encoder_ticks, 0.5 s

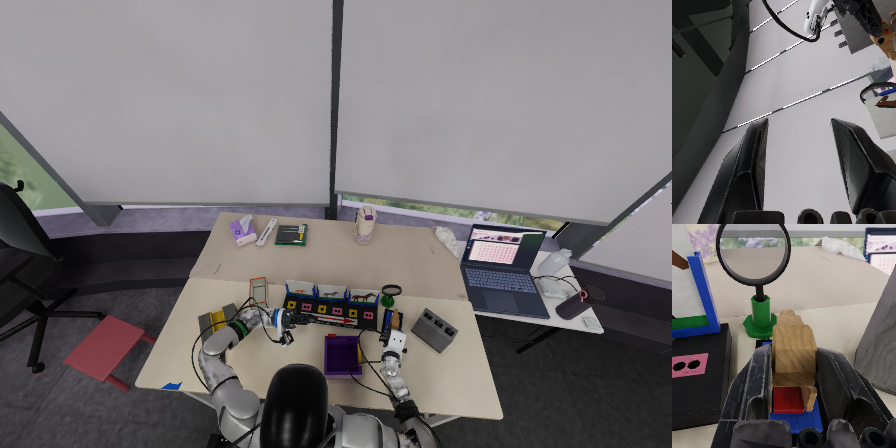R joints 2 -56 13 -16 54 0 -33, 330 -270 82, 96 -19 -22, -19 -98 1, 26. L joints -68 56 -76 18 61 -27 67, 288 14 181, -1 -98 18, 49 -16 -85, 40. Camera -56 -62 1019, 67 3 -74, 8 -100 3
2065,1407,2199,1867,2666,2051,1673,26,1273,2683,1180,2251,2745,1737,2805,40

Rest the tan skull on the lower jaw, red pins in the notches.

2064,1412,2205,1867,2664,2050,1670,0,1273,2683,1180,2251,2745,1737,2805,40
